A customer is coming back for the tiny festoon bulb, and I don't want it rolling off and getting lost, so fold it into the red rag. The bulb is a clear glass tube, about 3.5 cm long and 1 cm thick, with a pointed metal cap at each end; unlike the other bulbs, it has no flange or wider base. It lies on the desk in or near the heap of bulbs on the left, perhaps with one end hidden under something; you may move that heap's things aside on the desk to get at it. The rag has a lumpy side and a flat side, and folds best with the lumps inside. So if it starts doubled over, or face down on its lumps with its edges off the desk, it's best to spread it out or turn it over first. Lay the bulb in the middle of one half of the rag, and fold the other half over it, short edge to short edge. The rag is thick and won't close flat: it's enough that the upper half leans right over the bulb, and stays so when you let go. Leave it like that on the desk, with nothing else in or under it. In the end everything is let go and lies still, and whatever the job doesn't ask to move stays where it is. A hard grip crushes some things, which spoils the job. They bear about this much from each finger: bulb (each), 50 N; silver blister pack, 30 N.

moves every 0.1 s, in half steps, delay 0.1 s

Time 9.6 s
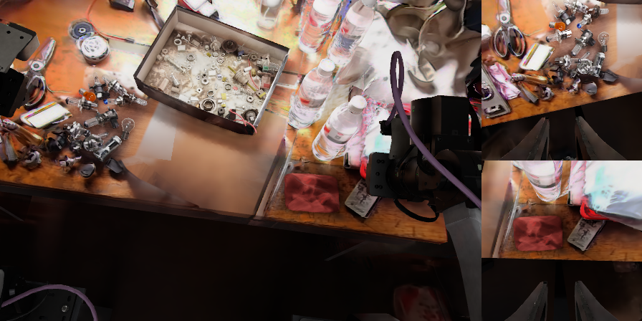C566 R578659308508593535600494494021 L429654336507594533593506463020

R468540506498506494500 L523542518490524507500
R471544512497508492500 L523542516492524507500
R469548514497508492500 L525544518493526509500
R455562515493506490500 L533554520489530509500
R469546512493506492500 L525544516490524507500
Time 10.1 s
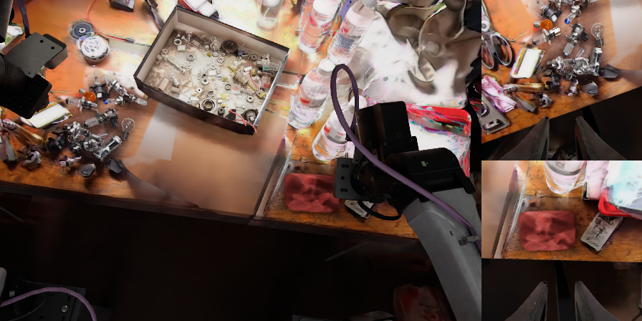C566 R570668309510595531599490496021 L434662339508596526586507450020

R471544516495508492500 L523550516489526509500
R469544520495508490500 L527554518489530509500
R465548516493506490500 L531556518487530509500
R463558517491504489500 L533564520487534511500
R463558521491506489500 L532564522487536511500
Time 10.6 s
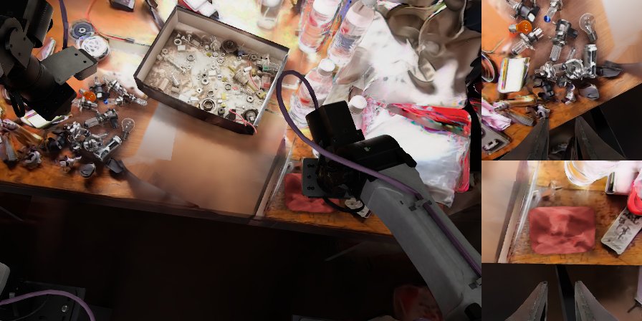C566 R561680312515596523599486497021 L440675342506599514575505434020

R469550518493504490500 L527552520491532509500
R467550522493504490500 L528554522489532509500
R468540528497504490500 L526548524493530509500
R466538530497504490500 L526546524492528507500
R476522524499504492500 L519532517494522504500
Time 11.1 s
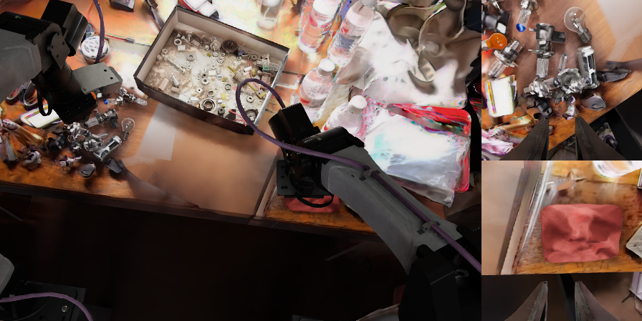C566 R553693315520597515598480499021 L445687346502600505562503421020

R491504517502504496500 L515526513494518504500
R501490510504504496500 L513522511496516504500
R503488508504504496500 L513522511496516504500
R503488508 L513524507494514502500
R503488508 L511520507494514502500
